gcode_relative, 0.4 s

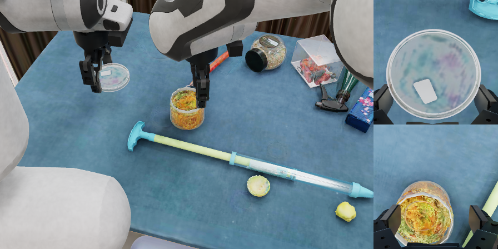R 470 184 106, -2 -2 -100, -91 -42 2, 70. L 437 411 112, 0 0 -100, -98 -19 0, 82. Camera -111 8 722, 60 21 -77, 33 -94 0

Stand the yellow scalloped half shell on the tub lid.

T1 G91 G1 X-34.1 Y-44.3 Z-4.7 A0.0 B0.1 C16.2 S69.8
T2 G91 G1 X7.6 Y-42.4 Z-3.6 A0.0 B0.0 C0.0 S41.6
